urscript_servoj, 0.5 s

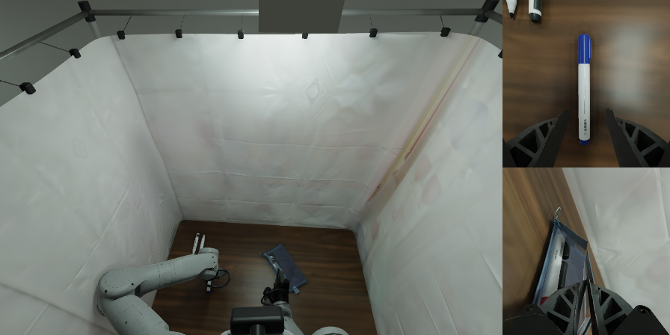R joints -118 -74 61 -107 -57 31 -18, 381 -118 61, 97 -7 -24, 20 -37 91, 6. L joints 2 -35 28 -114 -145 22 64, 362 215 66, 15 13 -98, -2 -99 -13, 40. Camera -64 -1 1250, 69 1 -72, -1 -100 -2
servoj([-2.0543, -1.2919, 1.0632, -1.8658, -0.9952, 0.5494, -0.3109]) # right
rq_move(236) # right
servoj([0.0270, -0.6171, 0.4958, -1.9854, -2.5224, 0.3808, 1.1247]) # left
rq_move(131) # left

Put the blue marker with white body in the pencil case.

rq_move(255) # right
servoj([0.0718, -0.5886, 0.4964, -1.8494, -2.4360, 0.4756, 0.8947]) # left
rq_move(163) # left
